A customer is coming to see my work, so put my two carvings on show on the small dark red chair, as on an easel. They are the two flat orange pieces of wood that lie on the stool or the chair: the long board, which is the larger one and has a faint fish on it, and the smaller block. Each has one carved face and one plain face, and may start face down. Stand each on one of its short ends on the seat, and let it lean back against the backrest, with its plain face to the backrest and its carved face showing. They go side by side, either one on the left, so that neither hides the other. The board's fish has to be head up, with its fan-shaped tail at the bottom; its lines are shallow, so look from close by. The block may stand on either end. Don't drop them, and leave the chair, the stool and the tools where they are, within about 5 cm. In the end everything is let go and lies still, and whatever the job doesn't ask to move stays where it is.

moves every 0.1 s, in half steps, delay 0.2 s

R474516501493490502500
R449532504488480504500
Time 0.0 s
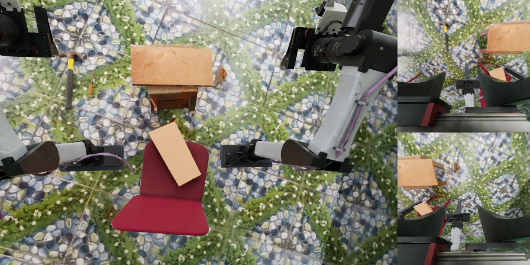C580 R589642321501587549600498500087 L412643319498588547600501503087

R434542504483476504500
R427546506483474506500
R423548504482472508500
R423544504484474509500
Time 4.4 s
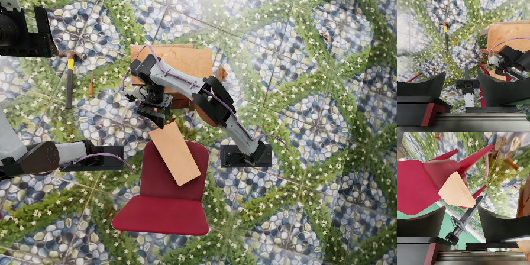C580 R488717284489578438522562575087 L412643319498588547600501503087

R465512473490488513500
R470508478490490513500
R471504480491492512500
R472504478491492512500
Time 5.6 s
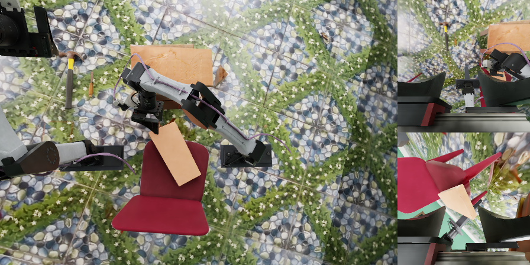C580 R482721279492574433512567573087 L412643319498588547600501503087

R487498490495498507500
R489500496
R494500498
hold
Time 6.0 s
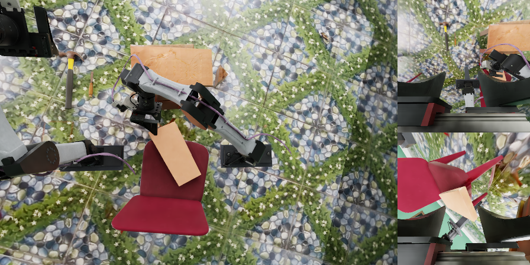C580 R480721278491572431509569572087 L412643319498588547600501503087

hold
hold
R500514489
R500528478
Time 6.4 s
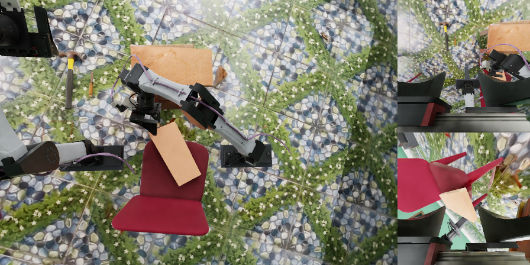C580 R480721277490572431508570571087 L412643319498588547600501503087

R508538469497500497500
R519532462492502493500
R517518474493506495500
R515508478493508497500
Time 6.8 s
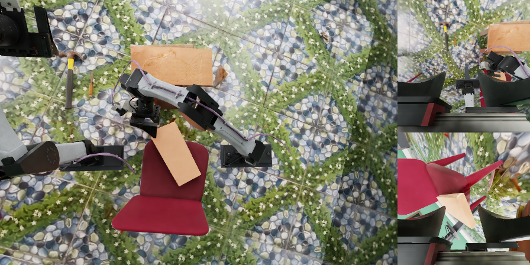C580 R480727274491571430506570571087 L412643319498588547600501503087

R514498482493508497500
R511490483494506500500
R504484489497506501500
R504482489497506503500
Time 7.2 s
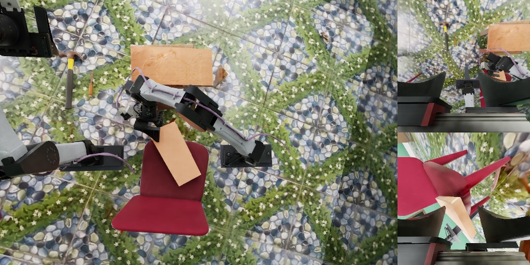C580 R483732270491568427509573567087 L412643319498588547600501503087

R503478486497506503500
R506480485497506503500
R508482486497506501500
R506482490
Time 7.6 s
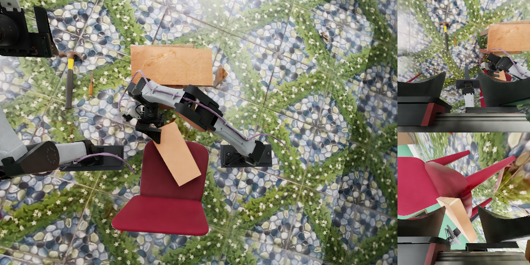C580 R484733268489565425510576565087 L412643319498588547600501503087

R505482493500504500460
R503480497502502501460
R504486506506500500460
R512504513512498496460
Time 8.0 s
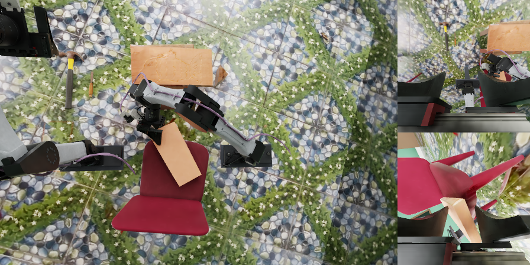C580 R483729265485560422511580559055 L412643319498588547600501503087

R514508514514496497460
R515508512514496497460
R515510512512496496460
R515512512511494494490
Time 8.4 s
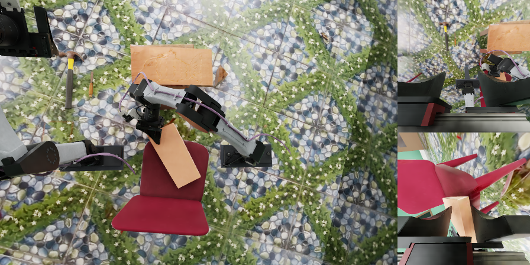C580 R483729265484560422511580559051 L412643319498588547600501503087

R513512511510494495490
R510514513510494495490
R510512513510494495490
R510512513510494497490
R510514513510494497490
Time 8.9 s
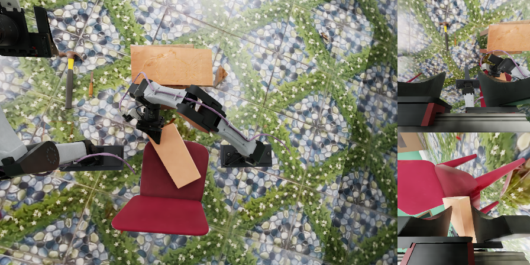C580 R483728266484561422511579560051 L412643319498588547600501503087

R509514510509494499490
R507514509509494499490
R509512510507494498490
R510512508507494498490
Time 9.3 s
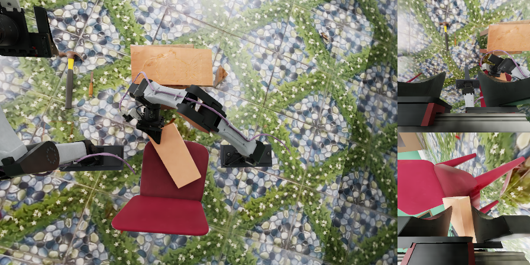C580 R483728266485562423512579561050 L412643319498588547600501503087

R507514509507494498490
R507514509507494498490
R507514509508494501490
R507514509506494500490
R509512510507494498490
R508500507509494499490
R507486509511494500490
R506468507512496498490
R504452500511496500490
R497436490506498500460
